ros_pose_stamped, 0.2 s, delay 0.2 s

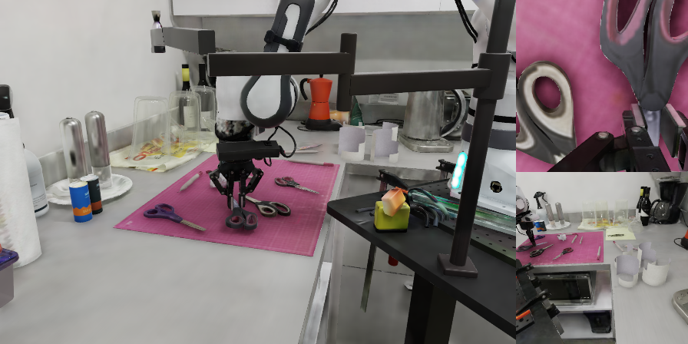R 310 437 27, 0 2 -100, 19 98 2, 18. Camera -506 759 413, 86 -40 -33, -42 -91 0
pose: {position: {x: 0.3101, y: 0.4375, z: 0.0272}, orientation: {x: -0.098, y: -0.995, z: -0.008, w: 0.001}}
gripper: {position: 0.0180}

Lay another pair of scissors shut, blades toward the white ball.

pose: {position: {x: 0.3150, y: 0.4380, z: 0.0194}, orientation: {x: -0.085, y: -0.996, z: 0.001, w: -0.001}}
gripper: {position: 0.0003}
